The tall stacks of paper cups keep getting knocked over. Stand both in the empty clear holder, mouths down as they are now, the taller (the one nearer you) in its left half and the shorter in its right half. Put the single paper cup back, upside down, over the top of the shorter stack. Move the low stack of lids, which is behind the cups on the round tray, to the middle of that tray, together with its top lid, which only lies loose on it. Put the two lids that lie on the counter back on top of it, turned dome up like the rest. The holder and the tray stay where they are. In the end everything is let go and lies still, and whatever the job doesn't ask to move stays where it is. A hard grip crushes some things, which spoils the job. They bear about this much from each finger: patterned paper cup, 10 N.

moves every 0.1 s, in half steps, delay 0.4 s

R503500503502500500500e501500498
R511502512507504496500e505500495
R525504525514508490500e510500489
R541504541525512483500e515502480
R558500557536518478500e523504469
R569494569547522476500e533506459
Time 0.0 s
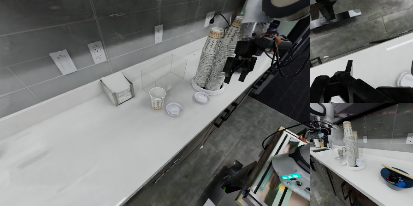C548 R590584354497594466408484465087e666492287

R579484577556526475500e542508448
R583472584564528477500e548510438
R582460588571528480500e553514433
R579448589577528485500e556516428
R572436589582526489500e558520427
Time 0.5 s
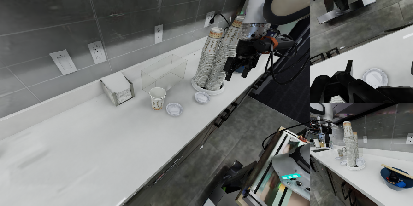C548 R597585364506598482404500470087e667492285

R561426584583522493500e559524425
R550416574584518499500e559528425
R534410561584512505500e557530425
R521406548581508510500e557534425
R508406533578502513500e556536428
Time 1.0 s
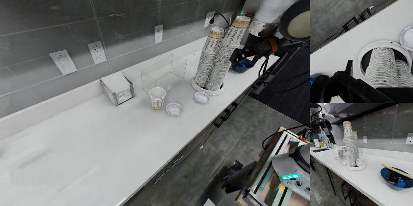C548 R610577382519595523403522492087e674494276

R496410517572496517500e553538431
R486416503567490518500e551540433
R482424492560486518500e548540436
R477434483552484518500e543540442
R478446477546484517500e538538447
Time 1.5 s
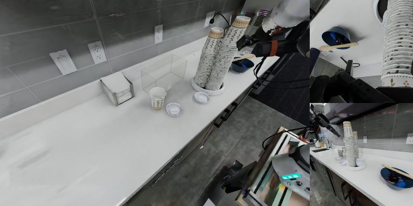C548 R615560396520573566402519510087e682498266

R477456473537484515500e534536454
R480466472530484513500e529532460
R483474475523486511500e523526467
R491480480517490508500e518520475
R497488486512494505500e512514482
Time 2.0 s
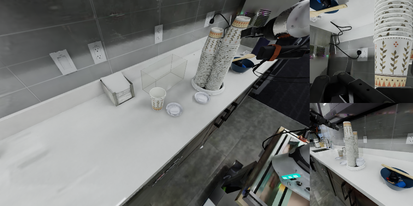C548 R611548396508547588400506506087e689503258

R498490490507496502500
R499494494506498500500
R499494496
R499494496
R499494496
